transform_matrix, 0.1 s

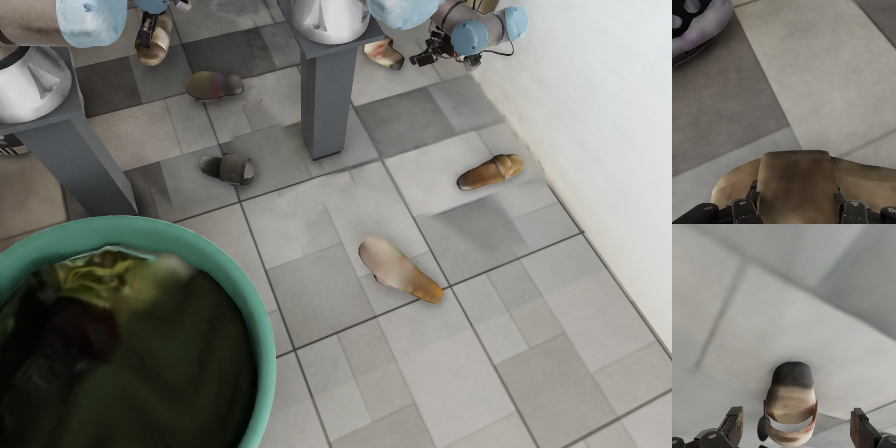R 155 -640 88, 61 35 -71, -50 87 0, 85. L 470 73 75, 15 33 -93, 90 -43 0, 53. Camera -667 33 1003, 38 -23 -90, -38 -92 7
right matrix: -0.619 -0.500 0.606 0.155 -0.356 0.866 0.351 -0.640 -0.700 0.002 -0.714 0.088; gripper: 0.085
left matrix: 0.401 0.903 0.153 0.470 0.841 -0.429 0.329 0.073 0.363 -0.004 -0.932 0.075; gripper: 0.053

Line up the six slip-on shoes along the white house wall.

right matrix: -0.606 -0.508 0.612 0.159 -0.361 0.861 0.358 -0.640 -0.709 -0.004 -0.705 0.088
left matrix: 0.400 0.903 0.155 0.467 0.840 -0.429 0.331 0.068 0.365 -0.002 -0.931 0.102; gripper: 0.014
